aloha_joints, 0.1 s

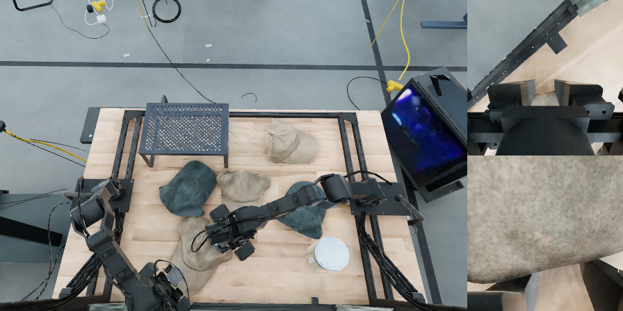R joints 18 137 110 -48 7 -21, -137 40 17, 3 26 -96, 79 59 18, 29. L joints -56 123 92 -62 -7 -105, -310 216 28, 13 -7 -99, 64 77 3, 27. Camera -294 14 1016, 42 1 -91, 2 -100 0
[-0.973, 2.142, 1.614, -1.082, -0.116, -1.826, 0.34, 0.313, 2.390, 1.927, -0.846, 0.114, -0.367, 0.36]

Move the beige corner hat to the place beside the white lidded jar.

[-0.972, 2.143, 1.618, -1.088, -0.136, -1.830, 0.35, 0.317, 2.374, 1.905, -0.815, 0.107, -0.366, 0.37]
